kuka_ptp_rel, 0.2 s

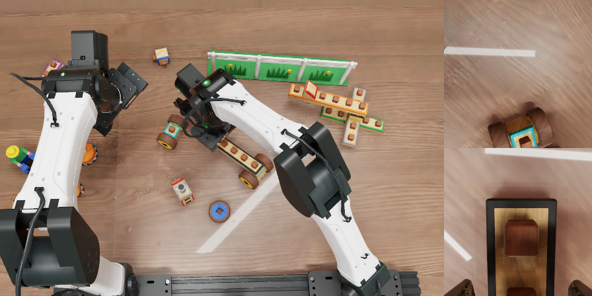R joints 40 136 113 -68 -2 -8, 356 48 31, 1 1 -100, 74 -67 0, 49. L joints 0 96 82 -54 2 -48, 390 245 165, 37 -6 -93, 68 -66 31, 93. Camera 20 38 903, 33 -1 -94, -2 -100 0

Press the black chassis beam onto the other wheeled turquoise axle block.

R: PTP_REL {A1 -0.13, A2 -0.13, A3 -0.27, A4 0.35, A5 -0.23, A6 -0.03}
R: GRIP(46.1)
L: GRIP(92.8)
